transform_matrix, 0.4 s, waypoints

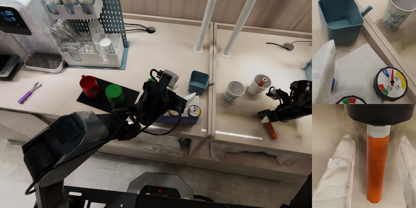R 411 -424 25, 14 5 -99, 31 -95 0, 33. L 402 -32 223, 70 -61 -38, -56 -79 25, 70. Camera 69 30 762, 45 4 -89, 10 -100 0
right matrix: 0.939 0.312 0.142 0.411 0.308 -0.950 0.050 -0.424 0.151 -0.003 -0.989 0.025; gripper: 0.033
left matrix: 0.448 -0.558 0.699 0.402 -0.038 -0.793 -0.608 -0.032 0.893 0.245 -0.376 0.223; gripper: 0.070

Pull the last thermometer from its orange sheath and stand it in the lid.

right matrix: 0.939 0.312 0.141 0.411 0.308 -0.950 0.052 -0.423 0.150 -0.006 -0.989 0.019; gripper: 0.000
left matrix: 0.374 -0.661 0.651 0.436 0.181 -0.636 -0.750 -0.045 0.910 0.398 -0.118 0.277; gripper: 0.071
